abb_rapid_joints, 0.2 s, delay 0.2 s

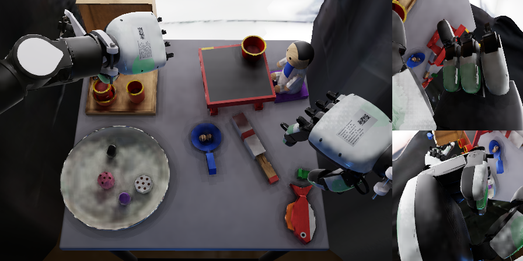R joints -58 -31 42 -5 54 -59, 364 -173 129, -20 69 -69, -76 -55 -33, 49, tips 36 107 75, 38 33 82, 11 74 12, 24 73 -4, 37 72 -19. L joints 13 -71 81 124 -25 -18, 554 117 104, -7 -6 -100, 46 -89 2, 49, tips 49 -110 61, 49 -37 66, 29 -76 1, 46 -71 -7, 57 -73 -27. Camera 149 0 702, 41 0 -91, 0 -100 0
T_ROB_R: MoveAbsJ [-58.1,-31.4,41.9,-4.7,53.9,-59.0], vmax, fine, tool0;
T_ROB_R: g_MoveTo 49.1;
T_ROB_R: Set_thumb [35.9,107.2,75.5];
T_ROB_R: Set_index [38.2,33.2,82.5];
T_ROB_R: Set_middle [10.9,74.3,11.8];
T_ROB_R: Set_ring [24.2,73.4,-3.5];
T_ROB_R: Set_little [37.1,72.2,-19.0];
T_ROB_L: MoveAbsJ [13.4,-70.8,81.4,124.2,-24.6,-18.0], vmax, fine, tool0;
T_ROB_L: g_MoveTo 48.6;
T_ROB_L: Set_thumb [49.3,-110.3,61.3];
T_ROB_L: Set_index [49.4,-36.7,65.7];
T_ROB_L: Set_middle [28.9,-76.2,1.4];
T_ROB_L: Set_ring [46.3,-71.4,-7.1];
T_ROB_L: Set_little [57.1,-72.7,-27.4];

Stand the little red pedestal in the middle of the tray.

T_ROB_R: g_MoveTo 55.5;
T_ROB_R: Set_thumb [36.1,106.6,75.3];
T_ROB_R: Set_index [38.2,34.0,82.3];
T_ROB_L: MoveAbsJ [17.0,-65.0,79.2,116.2,-25.1,-10.2], vmax, fine, tool0;
T_ROB_L: g_MoveTo 44.7;
T_ROB_L: Set_thumb [49.2,-110.8,61.4];
T_ROB_L: Set_index [49.4,-36.4,65.8];
